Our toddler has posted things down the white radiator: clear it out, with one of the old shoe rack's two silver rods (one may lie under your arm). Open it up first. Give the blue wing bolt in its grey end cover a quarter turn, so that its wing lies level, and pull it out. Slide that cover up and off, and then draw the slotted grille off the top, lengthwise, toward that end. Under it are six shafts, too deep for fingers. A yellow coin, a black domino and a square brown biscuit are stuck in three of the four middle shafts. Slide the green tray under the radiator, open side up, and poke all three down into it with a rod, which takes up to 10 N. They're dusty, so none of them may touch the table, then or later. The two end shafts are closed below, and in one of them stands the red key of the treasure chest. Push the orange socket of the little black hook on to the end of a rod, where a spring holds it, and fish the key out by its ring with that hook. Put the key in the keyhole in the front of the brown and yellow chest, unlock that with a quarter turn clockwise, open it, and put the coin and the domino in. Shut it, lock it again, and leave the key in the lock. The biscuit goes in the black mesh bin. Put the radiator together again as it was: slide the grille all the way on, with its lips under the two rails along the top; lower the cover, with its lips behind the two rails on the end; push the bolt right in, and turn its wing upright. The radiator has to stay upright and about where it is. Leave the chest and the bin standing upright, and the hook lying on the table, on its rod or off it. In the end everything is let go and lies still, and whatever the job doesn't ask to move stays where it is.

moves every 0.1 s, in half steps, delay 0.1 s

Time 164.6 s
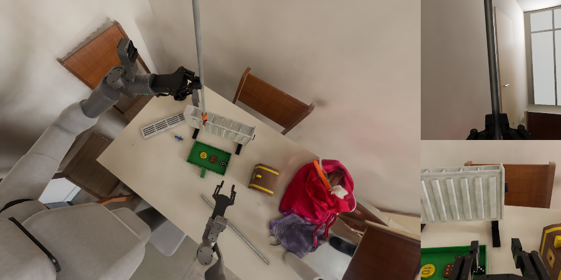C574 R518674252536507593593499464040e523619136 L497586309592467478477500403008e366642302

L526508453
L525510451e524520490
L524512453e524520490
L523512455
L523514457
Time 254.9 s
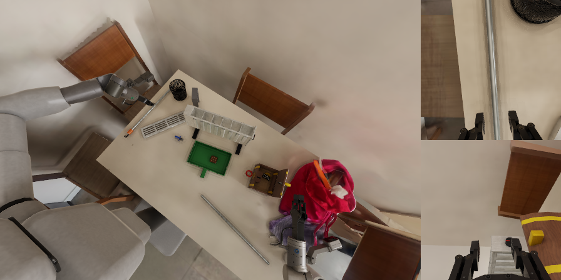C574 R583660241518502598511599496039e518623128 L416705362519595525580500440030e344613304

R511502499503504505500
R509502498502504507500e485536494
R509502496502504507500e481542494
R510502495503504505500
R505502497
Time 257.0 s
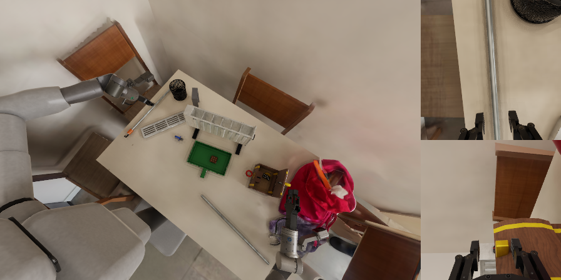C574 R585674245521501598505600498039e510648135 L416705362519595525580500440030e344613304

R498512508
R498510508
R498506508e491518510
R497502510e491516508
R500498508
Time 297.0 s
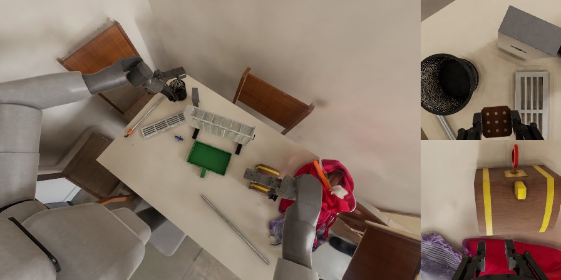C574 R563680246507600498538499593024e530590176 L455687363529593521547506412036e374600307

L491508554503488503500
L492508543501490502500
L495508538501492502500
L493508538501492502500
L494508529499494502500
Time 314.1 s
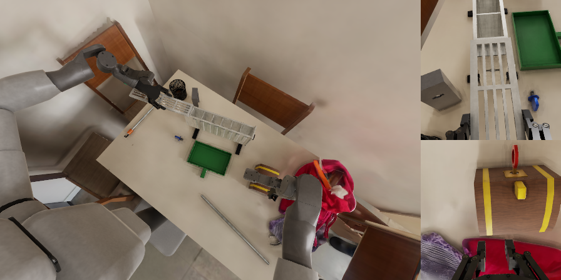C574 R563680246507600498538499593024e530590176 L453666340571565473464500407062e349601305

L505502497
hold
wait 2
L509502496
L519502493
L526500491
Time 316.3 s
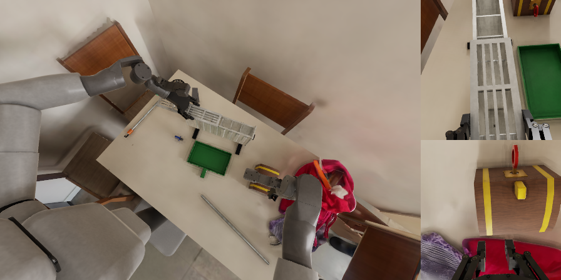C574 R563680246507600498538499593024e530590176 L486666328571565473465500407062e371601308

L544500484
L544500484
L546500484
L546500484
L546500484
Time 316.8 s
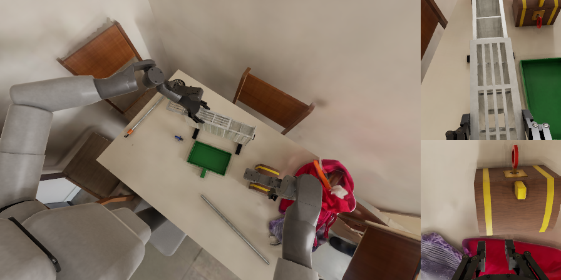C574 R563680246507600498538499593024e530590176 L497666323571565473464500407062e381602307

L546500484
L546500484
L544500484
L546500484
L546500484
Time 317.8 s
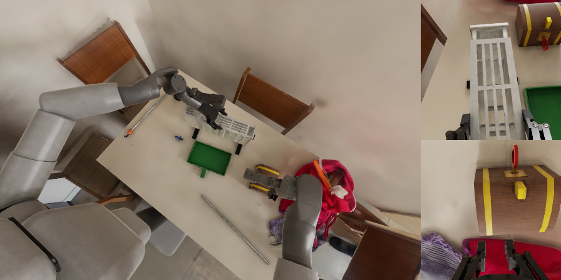C574 R563680246507600498538499593024e530590176 L517666316571565473464500407062e398604303

L514500496
L514500496
L514500496
L511500499
L511500499
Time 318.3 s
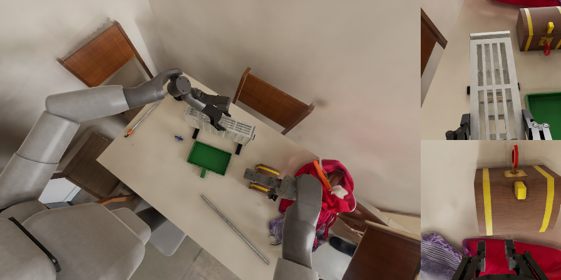C574 R563680246507600498538499593024e530590176 L520666315571565473464500407062e401605301

L511500497
L511500497
L506500500
L506500500
L506500500
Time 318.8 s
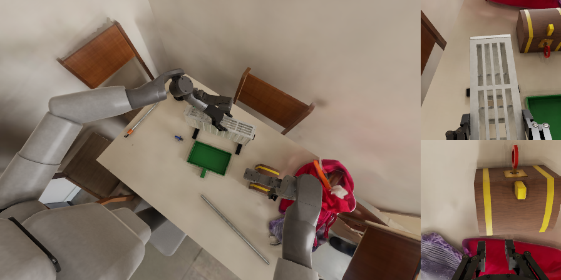C574 R563680246507600498538499593024e530590176 L522666314571565473464500407062e403605300

L506500500
L506500500
L506500500
L506500500
L506500500
L506500500
L506500500
L506500500
L506500500
L506500500
L506500500499500498514
L506500500499500498509
L504500499501500498508
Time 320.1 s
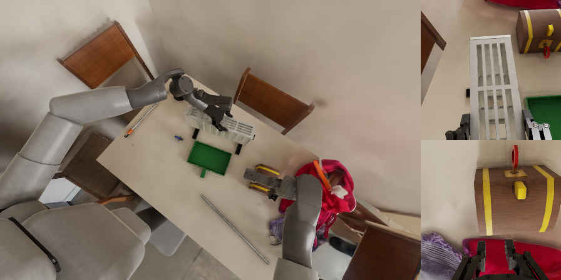C574 R563680246507600498538499593024e530590176 L522667314571565472464499407066e403606300

hold
hold
L499498504
L499498504
L499498502
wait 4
L499476502
L499454502
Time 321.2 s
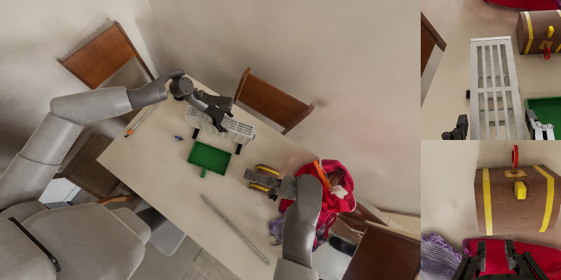C574 R563680246507600498538499593024e530590176 L522666314571565473464500407070e403605300

L481454522499494498500
L461466541498490493500
L453480549498490493500
L454480543498492493500
L452480544498492493500
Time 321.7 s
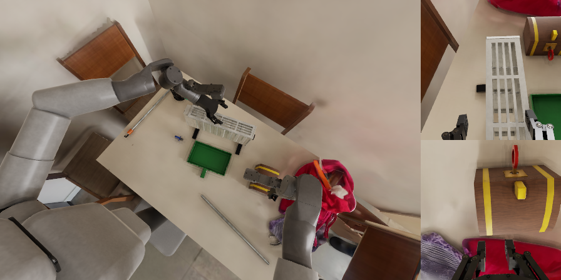C574 R563680246507600498538499593024e530590176 L515658322575562476470500405070e394602304

L451480548500490492500
L451480548500490492500
L449480546498490491500
L451480548498490491500
L451482548498490493500
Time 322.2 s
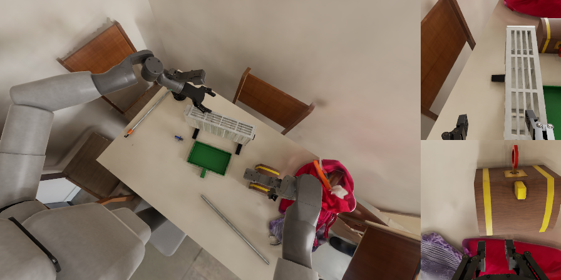C574 R563680246507600498538499593024e530590176 L503653334581556482478501402070e380601307

L450480550498490493500
L453480549498490491500
L451484548498490491500
L448488550498490491500
L450490550498490491500
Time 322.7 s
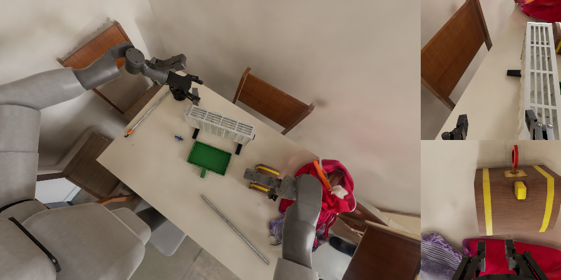C574 R563680246507600498538499593024e530590176 L490649346586550489487501401070e368602308

L454510545498490493500
L454530543496492493500
L454540543495492494500
L465556534497492497500
L477570522
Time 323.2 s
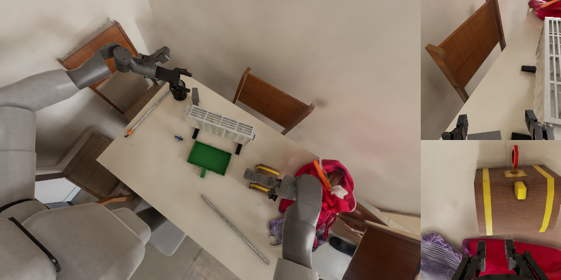C574 R563680246507600498538499593024e530590176 L479653357590544495494501400070e361606308

L481578515498496499500
L484578512
L488578507
L490574505498498499500
L493552504
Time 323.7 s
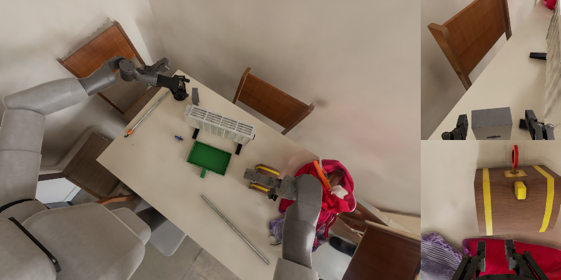C574 R563680246507600498538499593024e530590176 L476669361591542497497500400070e362613308

L494544505
L497538503
L496540501
L496532501
L496526501
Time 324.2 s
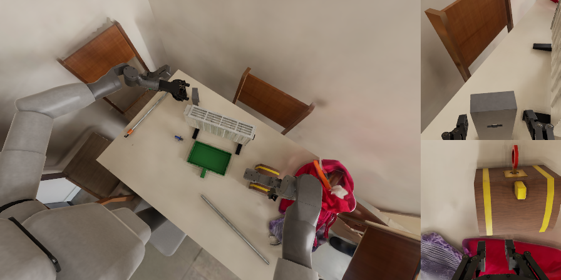C574 R563680246507600498538499593024e530590176 L474679362591542497497500400070e365618308

L498522501
L498522501
L498520499
L498520499500498500500
L498520499
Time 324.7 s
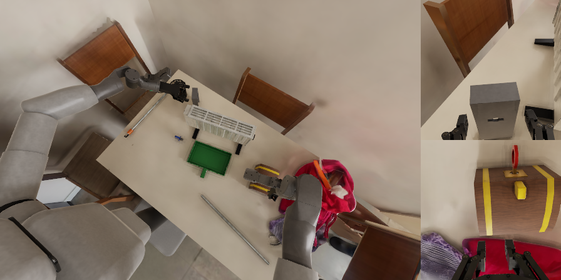C574 R563680246507600498538499593024e530590176 L474683363591542498498500400070e366620308

L499514498
L498508499
L500504500
L501504498
L501504498
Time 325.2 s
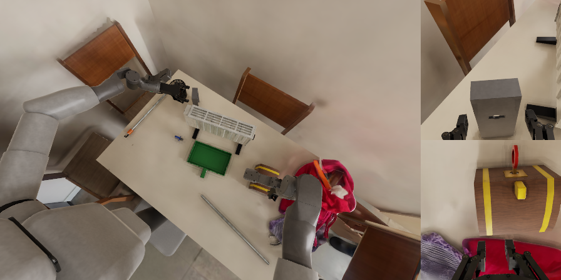C574 R563680246507600498538499593024e530590176 L474684363591542498498500400070e367621308

L499504498
L499504498
L501504498
L500504500
L498504499
L499504498
L499504498
L498504499
L498504499
L500504500
L515512500
L525518499
L528520496
L517514499
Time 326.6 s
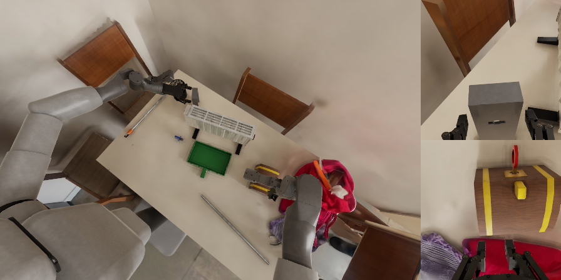C574 R563680246507600498538499593024e530590176 L477686362591542498498500400070e370622308

L515510500
L515510500
L515510498
L513510498
L513508498
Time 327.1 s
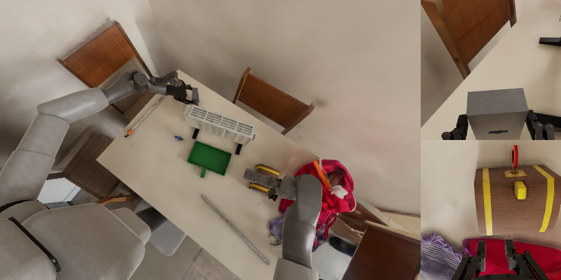C574 R563680246507600498538499593024e530590176 L480688363591542498498500400070e374625307

L513508498
L511508499
L506506500498500499460
L502502499498500499460
L501502498500500500460
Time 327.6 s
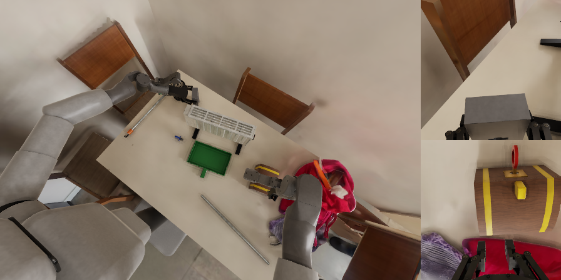C574 R563680246507600498538499593024e530590176 L483689362591542498498500400063e377626307

L501502498500500500460
L501502498499500502460
hold
hold
hold
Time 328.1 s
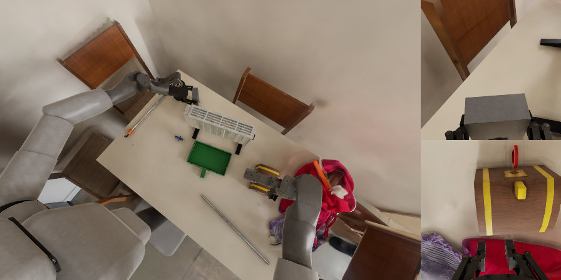C574 R563680246507600498538499593024e530590176 L483689362591542498498500400063e376625307

hold
L494478498
L490452497
L469444491501502498490
L451452482501506498490
L440464478
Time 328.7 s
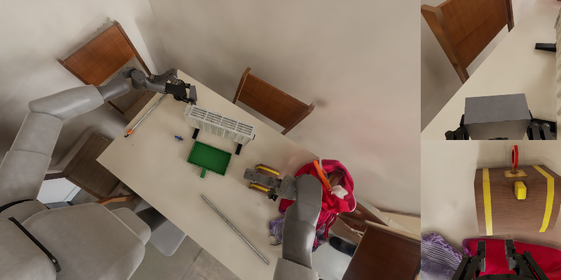C574 R563680246507600498538499593024e530590176 L479682361590543497497500400063e369620308

L442462477501506498490
L440464476501506498490
L440464478501506498490
L465476486
L465476486
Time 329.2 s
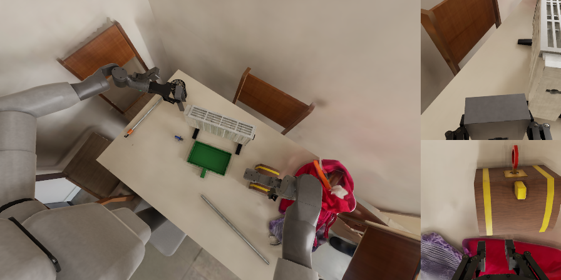C574 R563680246507600498538499593024e530590176 L464674355590542493492500400063e352613306

L450470477500504500490
L435462479500506500490
L464476488
L466464474501504498490
L452446451501508498490
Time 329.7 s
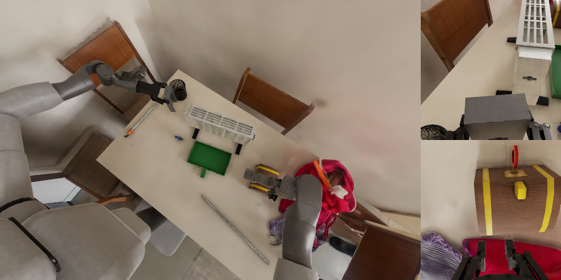C574 R563680246507600498538499593024e530590176 L453668350590543490489500401063e342610303

L485442450501508498490
L534456456501506498490
L554466457501506498490
L535476473
L530482482
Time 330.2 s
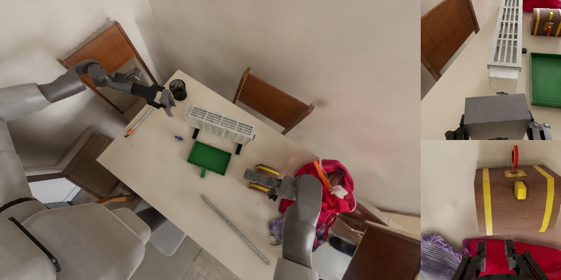C574 R563680246507600498538499593024e530590176 L454659340589543485484500401063e336607300

L532486484500502500490
L534486483
L527488487
L522488490501502498490
L519490491
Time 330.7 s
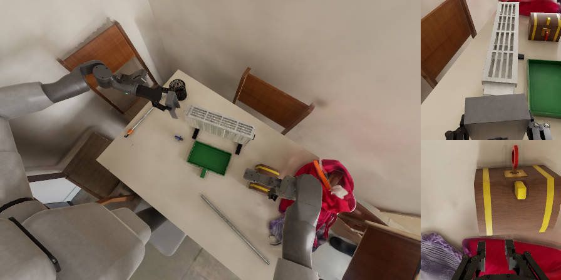C574 R563680246507600498538499593024e530590176 L461657336589543484483500402063e338606301

L517490492
L514492494
L515490492
L517490492
L512492495
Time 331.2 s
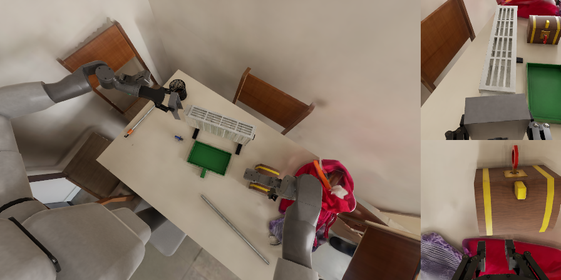C574 R563680246507600498538499593024e530590176 L464656335589543484482500402063e340606302

L507494498
L502494499
L502494499
hold
hold
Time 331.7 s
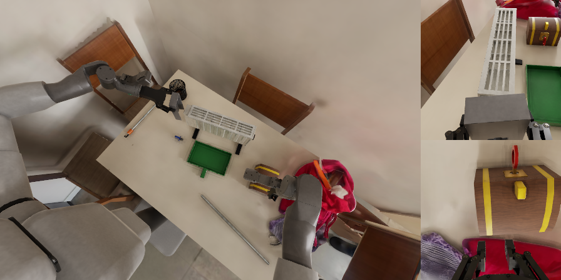C574 R563680246507600498538499593024e530590176 L465655334589542484482500402063e341605302

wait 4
L509500496500502500490
L518500495499502498490
L521502492
L516506494
L512504495
L511502497
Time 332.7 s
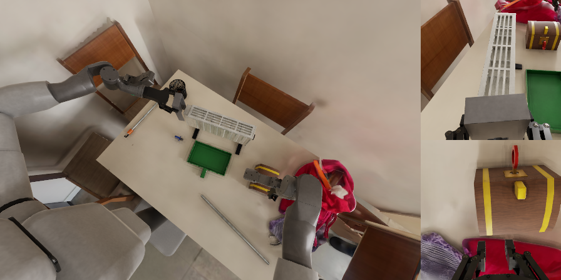C574 R563680246507600498538499593024e530590176 L469655333589541483481500402063e343605303

L510504501
L509504505500504500490
L506504508500508500490
L504504507500514500490
L503504505502518501490
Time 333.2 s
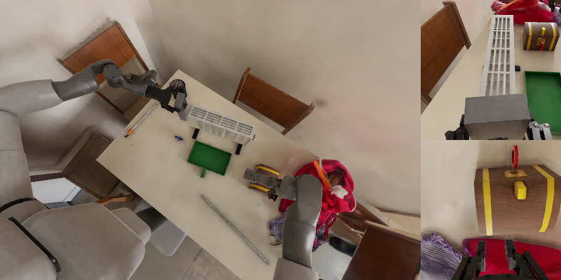C574 R563680246507600498538499593024e530590176 L471654333589541478477500403063e347605305

L503504505502518501490
L503504503500518500490
L503506503499510502490
L501506504
L499504502
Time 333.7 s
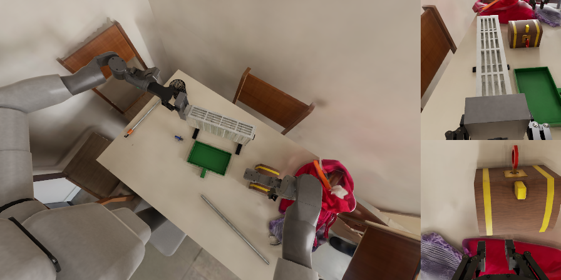C574 R563680246507600498538499593024e530590176 L472654333585541467464500407063e354606307

hold
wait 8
L507500496
L517500492499502498490
L522498488
L522498490499500496490
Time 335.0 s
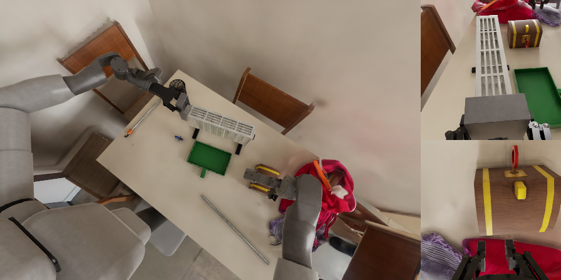C574 R563680246507600498538499593024e530590176 L473655333585541467464499407063e355606307

L514504494
L507516496
L502522499
L502524499
L501526498
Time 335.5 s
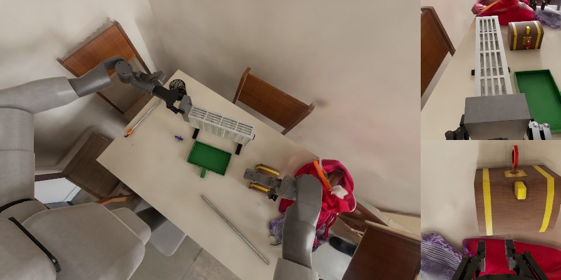C574 R563680246507600498538499593024e530590176 L476658332586539467464500407063e357608307

L500528500
L500532500
L500536500
L500538500
L500534500
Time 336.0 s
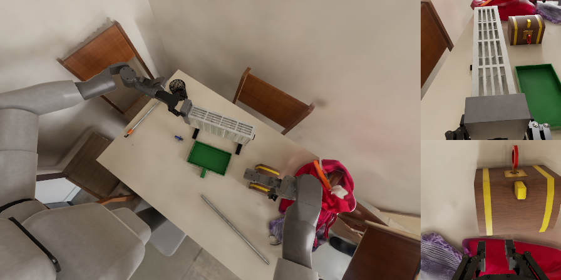C574 R563680246507600498538499593024e530590176 L476666331586539467464500407063e358611308

L500526500
L500520500
L500518500501500502490
L499516502
L499514502
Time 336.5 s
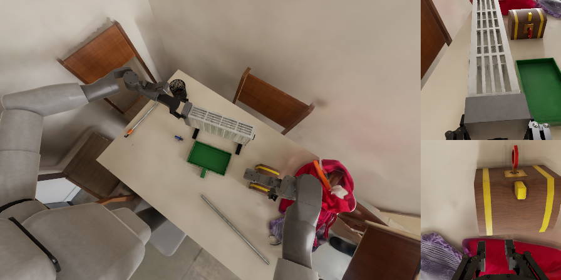C574 R563680246507600498538499593024e530590176 L476671331585540467464500407063e360613308

L500516500
L498516499
L500514500
L499508502
L498506501
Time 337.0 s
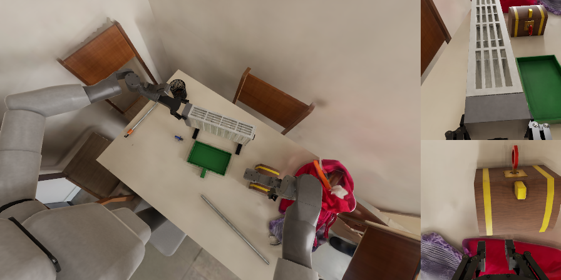C574 R563680246507600498538499593024e530590176 L476674331585540467463500407063e361614308

L498506499
L498506499
L498506499
L498506499
L498506499
L498506499
L500506500
L498506499
L498506499
L498506501
L498506499
L498506499500500500514
L498506501500500500508
L498506499500500500507
